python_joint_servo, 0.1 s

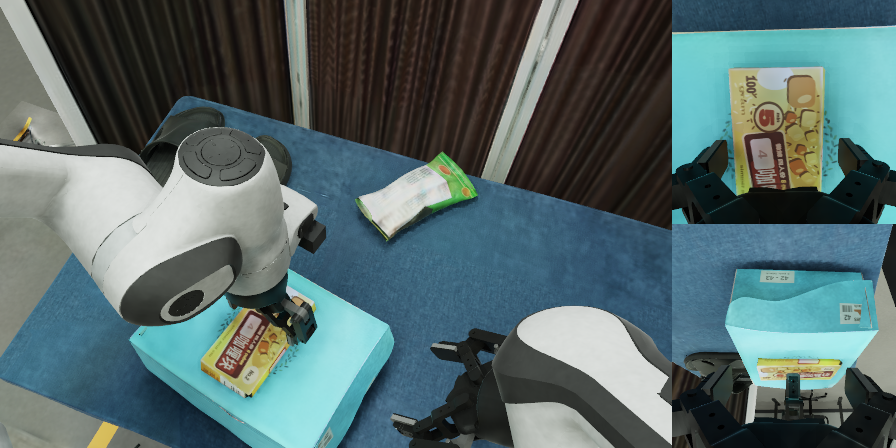R joints 47 -21 -23 -163 72 149 14, 334 -4 202, 8 71 -70, -99 12 0, 85. L joints -44 -22 41 -163 23 144 -61, 351 204 144, 0 -1 -100, -14 -99 1, 85. Camera 109 -9 859, 48 23 -84, 43 -90 0
right.servo_j([0.817, -0.370, -0.393, -2.848, 1.258, 2.594, 0.239])
right.gripper.move(0.085)
left.servo_j([-0.762, -0.375, 0.715, -2.844, 0.406, 2.520, -1.061])
left.gripper.move(0.085)

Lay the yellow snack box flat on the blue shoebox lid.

left.servo_j([-0.708, -0.550, 0.626, -2.789, 0.421, 2.283, -1.093])
